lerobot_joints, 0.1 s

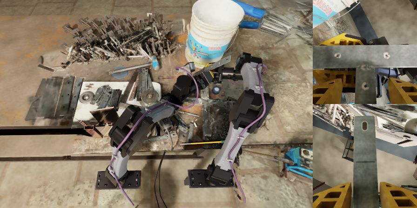R joints -19 131 120 -77 -74 72, 475 -211 198, 32 91 -28, -92 21 -34, 27. L joints -42 115 76 40 10 -61, 423 -202 238, 62 -79 1, -39 -29 87, 47. Camera -41 41 810, 48 -1 -88, -1 -100 0
{"right_j1.pos": -18.5, "right_j2.pos": 130.7, "right_j3.pos": 120.1, "right_j4.pos": -77.0, "right_j5.pos": -73.8, "right_j6.pos": 71.8, "right_grip.pos": 29, "left_j1.pos": -42.4, "left_j2.pos": 115.0, "left_j3.pos": 76.2, "left_j4.pos": 39.6, "left_j5.pos": 9.8, "left_j6.pos": -60.7, "left_grip.pos": 50}

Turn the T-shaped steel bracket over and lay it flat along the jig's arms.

{"right_j1.pos": -18.5, "right_j2.pos": 130.7, "right_j3.pos": 120.1, "right_j4.pos": -77.0, "right_j5.pos": -73.8, "right_j6.pos": 71.8, "right_grip.pos": 0, "left_j1.pos": -42.4, "left_j2.pos": 115.0, "left_j3.pos": 76.3, "left_j4.pos": 39.6, "left_j5.pos": 9.8, "left_j6.pos": -60.7, "left_grip.pos": 45}
